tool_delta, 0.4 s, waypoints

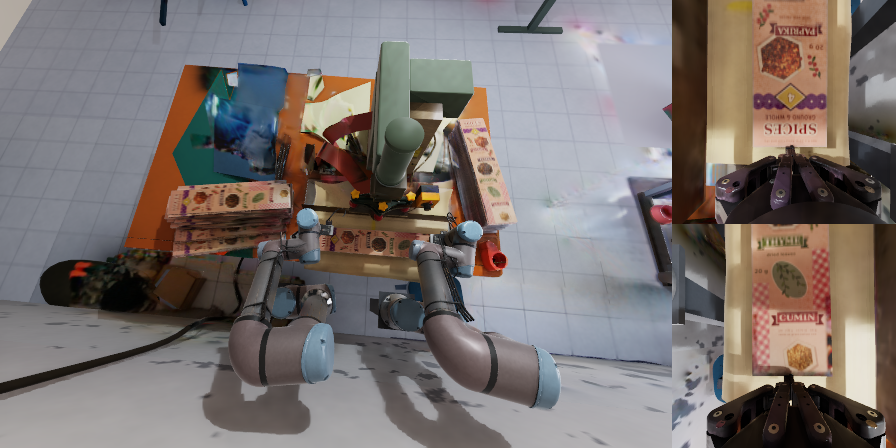R 438 1136 215, 0 100 0, 9 0 100, 1. L -136 1131 267, -2 100 0, -9 0 -100, 0. Camera 1182, -3 96 28, 100 3 0

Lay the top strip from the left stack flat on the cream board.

R499500502500500500499 L507502506500502500501
